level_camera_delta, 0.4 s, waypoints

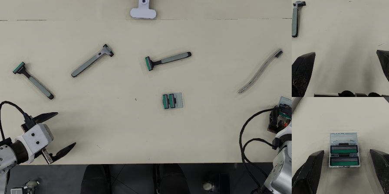R 372 831 114, 29 62 73, 93 0 -38, 61. L -208 783 66, 68 57 46, 51 8 -85, 82. Camera 852, 0 98 19, 100 0 0

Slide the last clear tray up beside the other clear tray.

R497508502499500501501 L500500500
